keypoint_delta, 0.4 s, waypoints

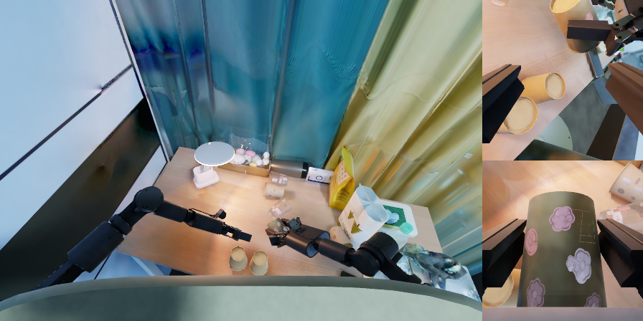R 132 778 372, -47 67 58, 82 7 57, 60. L 12 750 330, 82 58 -2, 47 -68 -56, 71. Base. Camera 935, 1 75 66, 100 -1 0

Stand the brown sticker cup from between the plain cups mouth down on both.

R477486487474479472439469497 L501492510516454524519488489 B500500500
